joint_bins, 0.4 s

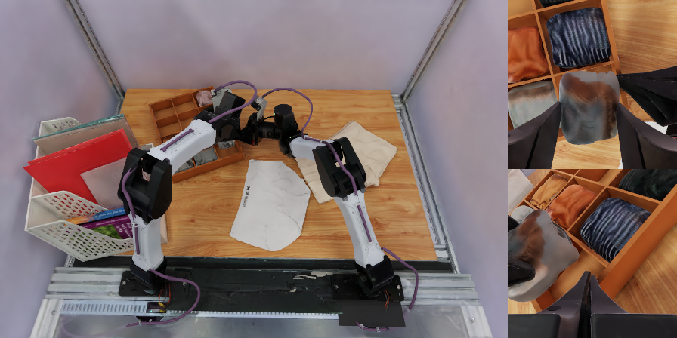R joints 27 144 99 31 -48 17, 492 88 66, 25 95 -17, 84 -30 -46, 0. L joints -28 113 92 -31 -26 -28, 462 124 120, 69 12 -72, 16 -99 -2, 48. Camera -173 6 958, 51 2 -86, 2 -100 -1

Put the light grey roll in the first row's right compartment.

128 129 129 127 128 128 0 128 130 126 130 129 127 107
